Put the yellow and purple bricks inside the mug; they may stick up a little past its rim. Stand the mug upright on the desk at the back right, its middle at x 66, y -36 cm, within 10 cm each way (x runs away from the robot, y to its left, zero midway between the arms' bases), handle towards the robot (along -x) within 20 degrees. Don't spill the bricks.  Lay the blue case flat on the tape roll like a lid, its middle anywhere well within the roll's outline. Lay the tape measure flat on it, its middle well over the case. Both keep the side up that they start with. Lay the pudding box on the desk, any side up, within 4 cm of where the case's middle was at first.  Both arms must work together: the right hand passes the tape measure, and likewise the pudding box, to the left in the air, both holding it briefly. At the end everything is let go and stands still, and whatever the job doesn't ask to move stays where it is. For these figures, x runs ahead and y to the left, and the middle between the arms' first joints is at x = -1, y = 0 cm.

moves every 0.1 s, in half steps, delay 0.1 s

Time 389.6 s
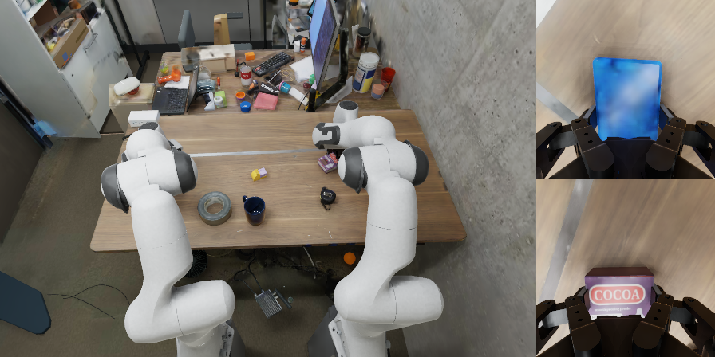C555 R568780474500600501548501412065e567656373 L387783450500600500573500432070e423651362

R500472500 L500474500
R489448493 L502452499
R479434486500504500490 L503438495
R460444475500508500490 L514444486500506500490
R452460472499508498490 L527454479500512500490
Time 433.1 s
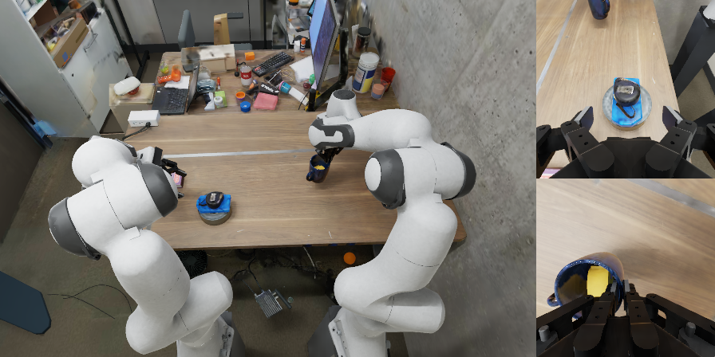C555 R554748450499600500591501540006e572629347 L418735411571570504505500400085e425622325

R553498547500468500494
R554500549500468500494
R554500549502468499494
R553502547500470500494
R553504547500472500494
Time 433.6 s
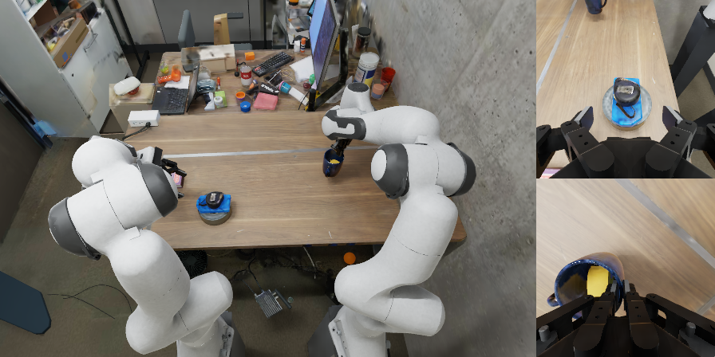C555 R570750462500600500573501569006e579636355 L418735411571570504505500400085e425622325

R553506547501472502494
R553506547501472502494
R553506545500472500494
R532498531500484500494
R524498527500486500494
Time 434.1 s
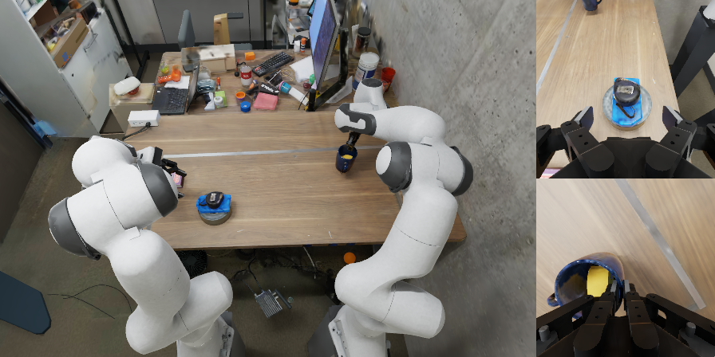C555 R583754473499600499554501584006e585645362 L418735411571570504505500400085e425622325

R524498524500482500494
R532500528500484500494
R526500523503490500494
R509502511500490500494
R499506506498488501494
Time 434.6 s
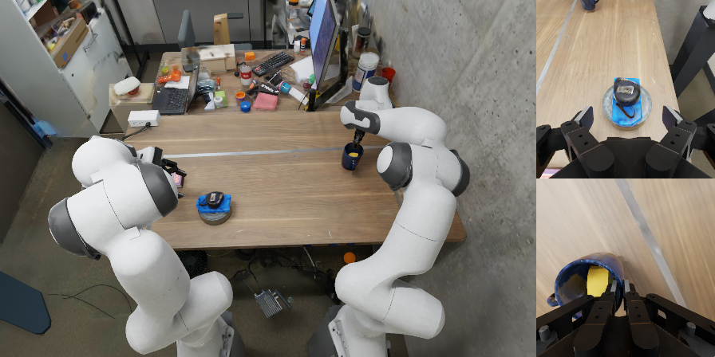C555 R589756478499600499542501591006e588651366 L418735411571570504505500400085e425622325

R504510505498488501494
R507506509500490500494
R506502508500492500494
R502502506498492501494
R504506505498492501494
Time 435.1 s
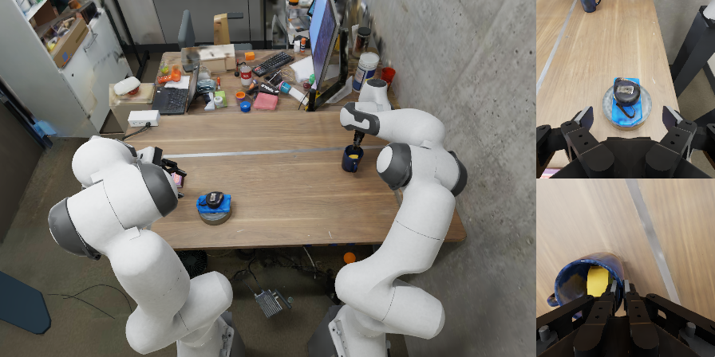C555 R589760478499600497533503594006e589654368 L418735411571570504505500400085e425622325

R505504503498494501494
R505504503
R505504503
R505504503
R504504502
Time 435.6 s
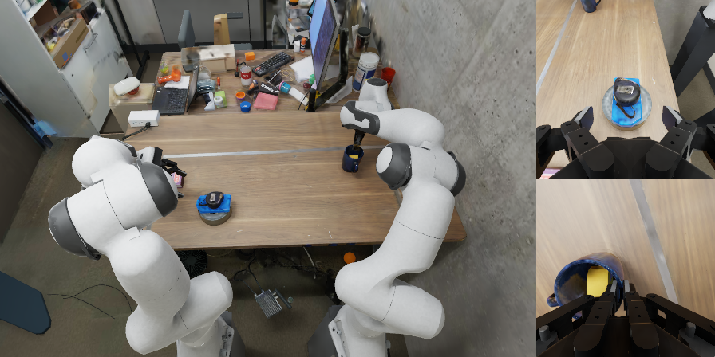C555 R589760478498600496530505595006e589655368 L418735411571570504505500400085e425622325

R504504502
R504504502
R504504502
R504504502
R504504502
R504504502
R504504502
R504504502
R504504502
R504502502502500499530
R504502502502500499530
R504500502502500499528
R501492504500500500519
R500462503500500500510
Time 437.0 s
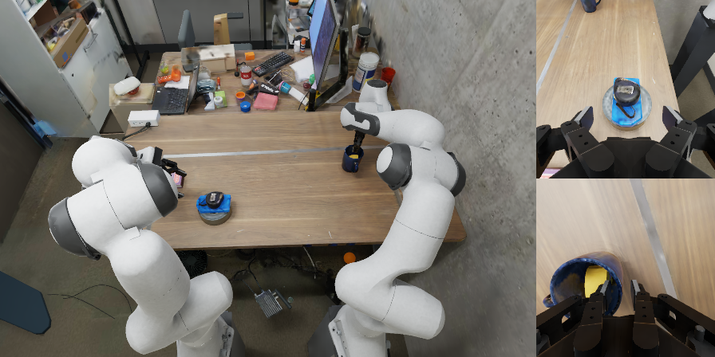C555 R590762478498600496530504595026e589656369 L418735411571570504505500400085e425622325

R498436501
R499400498
R499384496
R499428498
R499478498
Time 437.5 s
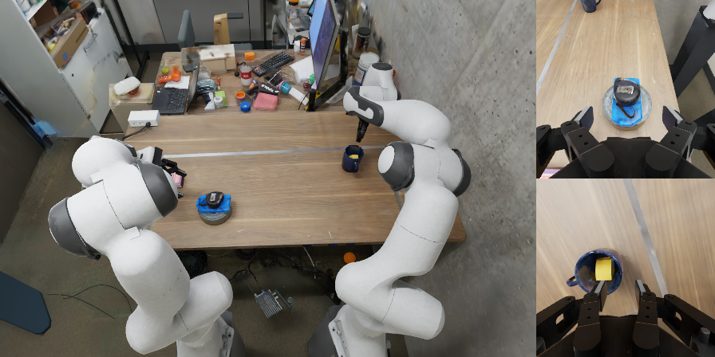C555 R590744479499600496530504595036e588649365 L418735411571570504505500400085e425622325

R498514501
R500504503
R501488502
R499490498
hold
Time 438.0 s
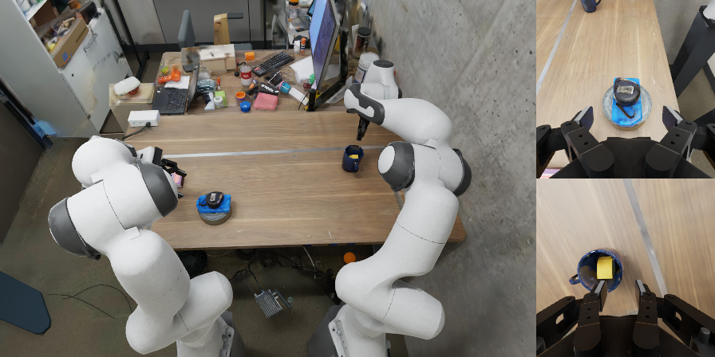C555 R590742479498600496530504595036e588649364 L418735411571570504505500400085e425622325

hold
hold
hold
hold
hold
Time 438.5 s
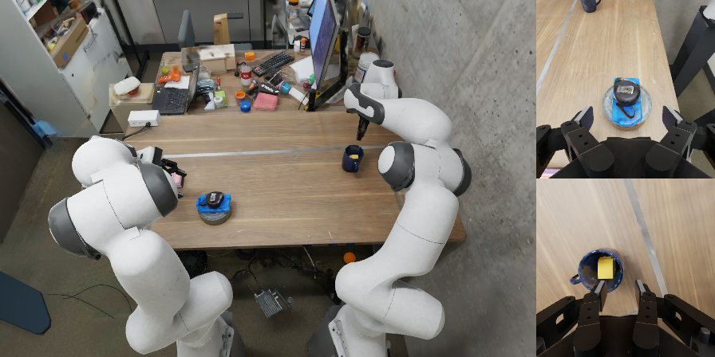C555 R590742479498600496530504595036e588649364 L418735411571570504505500400085e425622325

hold
hold
hold
hold
hold
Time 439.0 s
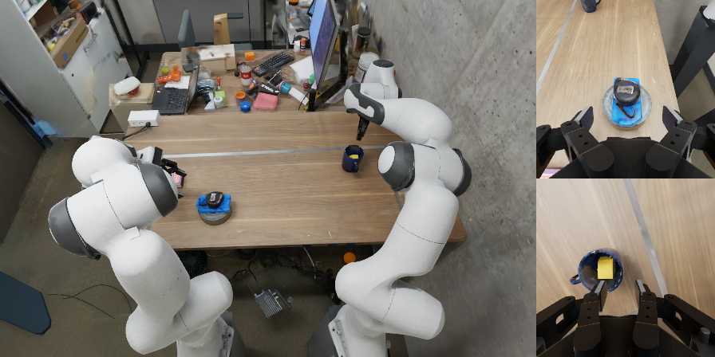C555 R590742479498600496530504595036e588649364 L418735411571570504505500400085e425622325

hold
hold
hold
hold
hold
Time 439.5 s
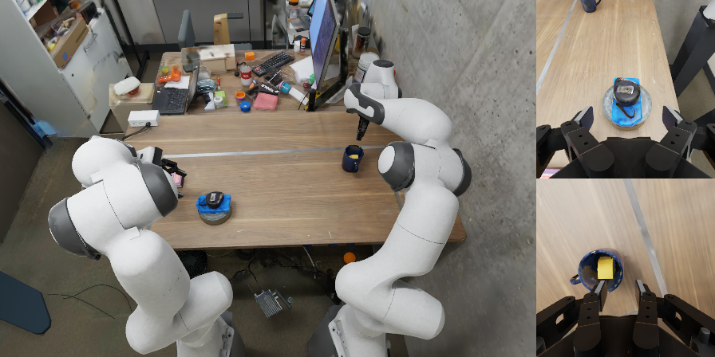C555 R590742479498600496530504595036e588649364 L418735411571570504505500400085e425622325

done
